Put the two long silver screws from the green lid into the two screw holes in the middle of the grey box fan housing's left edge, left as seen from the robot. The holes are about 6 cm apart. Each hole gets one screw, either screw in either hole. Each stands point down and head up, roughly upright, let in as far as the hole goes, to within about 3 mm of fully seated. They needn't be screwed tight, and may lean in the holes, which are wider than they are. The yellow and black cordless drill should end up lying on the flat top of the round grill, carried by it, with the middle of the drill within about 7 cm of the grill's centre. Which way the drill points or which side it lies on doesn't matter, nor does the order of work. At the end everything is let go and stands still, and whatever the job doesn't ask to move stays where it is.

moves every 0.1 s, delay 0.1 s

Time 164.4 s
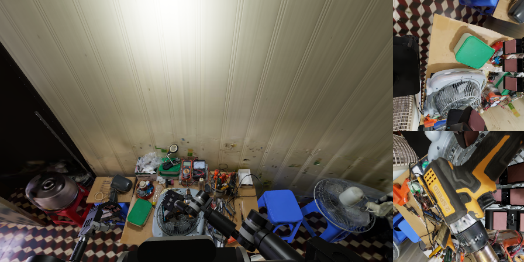C547 R466824371463586466516542589032e554751312 L372806353586485549527431433084e335758217

R500502500
R500502500
R500503500
hold
hold
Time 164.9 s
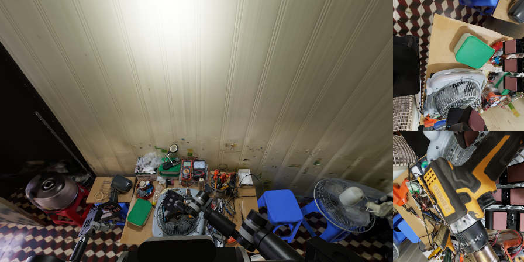C547 R466825371463586466516542589032e554751312 L372806353586485549527431433084e335758217

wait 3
R500500499
R500501499498499500500
R500503500
R500502500498499501500
hold
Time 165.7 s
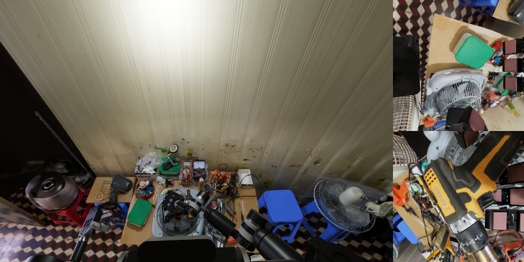C547 R466826370463585463514544589032e554751312 L372806353586485549527431433084e335758217

R501502500
R501503500
R501503500498499500500
R500502499
R500502500498499501500
